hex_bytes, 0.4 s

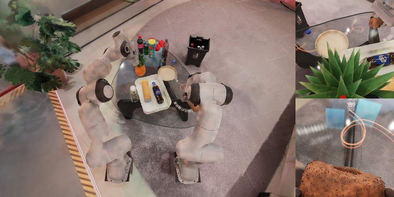R 364 1217 710, -22 87 44, 89 0 46, 77. L -71 944 898, 50 87 3, 6 0 -100, 45. Camera 1251, 0 87 49, 100 0 0

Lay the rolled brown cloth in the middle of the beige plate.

8047F480480080080001280080080080080080083D
